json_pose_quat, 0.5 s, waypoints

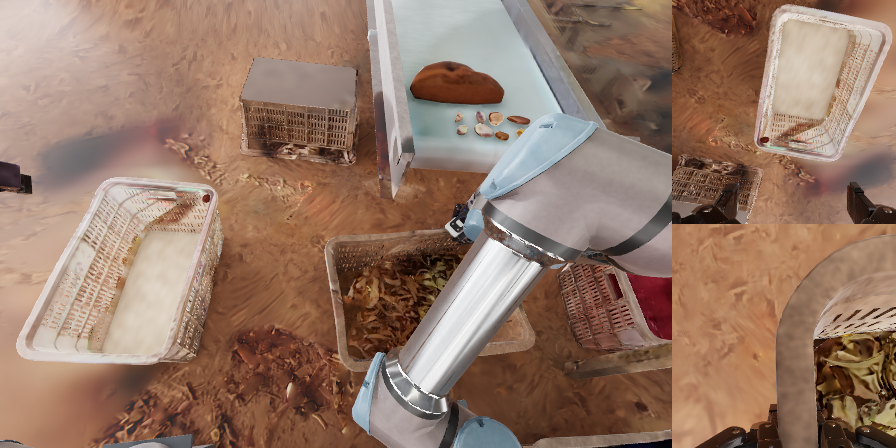R 534 -524 239, 6 1 -100, -100 1 -6, 27. L 373 348 762, 49 0 -87, -3 100 -2, 88. Camera 92 -35 1102, 50 -11 -86, -11 -99 6
{"right": {"position": [0.534, -0.524, 0.239], "rotation": [0.024, -0.704, 0.710, -0.016], "gripper": 0.027}, "left": {"position": [0.373, 0.348, 0.762], "rotation": [0.251, -0.015, 0.968, -0.004], "gripper": 0.088}}

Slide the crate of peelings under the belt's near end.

{"right": {"position": [0.554, -0.566, 0.262], "rotation": [0.041, -0.693, 0.719, -0.044], "gripper": 0.000}}
